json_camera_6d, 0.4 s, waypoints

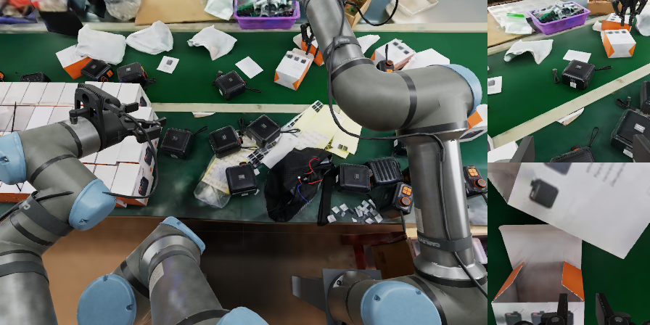R 257 -414 913, -9 58 81, 88 43 -21, 28. L -238 -127 626, 43 -41 80, 85 47 -22, 87. Camera 752, -2 -40 -92
{"right": {"position": [0.257, -0.414, 0.913], "rotation": [0.469, -0.693, 0.548, 0.879, 0.429, -0.210], "gripper": 0.028}, "left": {"position": [-0.238, -0.127, 0.626], "rotation": [0.287, -0.780, -0.556, 0.855, 0.471, -0.219], "gripper": 0.087}}

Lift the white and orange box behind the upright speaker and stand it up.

{"right": {"position": [0.263, -0.410, 0.932], "rotation": [0.466, -0.686, 0.559, 0.879, 0.430, -0.205], "gripper": 0.028}, "left": {"position": [-0.238, -0.127, 0.626], "rotation": [0.286, -0.780, -0.556, 0.855, 0.470, -0.219], "gripper": 0.088}}
